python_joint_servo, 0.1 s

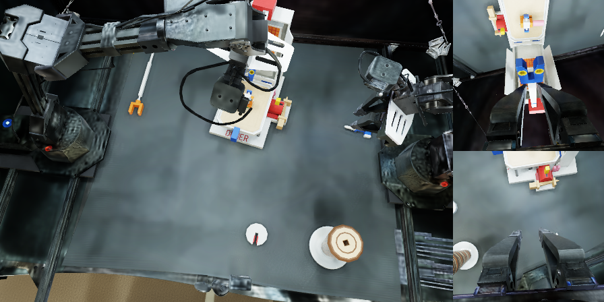R joints 0 -46 45 -13 60 25, 33 -234 211, 18 50 -85, 94 -34 1, 25. L joints 0 20 -35 28 98 110, 107 3 304, 47 -10 -88, 25 97 2, 12. Camera -305 21 802, 38 2 -93, 9 -100 1
right.servo_j([0.007, -0.798, 0.789, -0.223, 1.044, 0.442])
right.gripper.move(0.025)
left.servo_j([0.002, 0.342, -0.608, 0.485, 1.711, 1.912])
left.gripper.move(0.012)

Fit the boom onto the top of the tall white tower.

right.gripper.move(0.026)
left.servo_j([0.018, 0.346, -0.616, 0.485, 1.713, 1.919])
left.gripper.move(0.027)
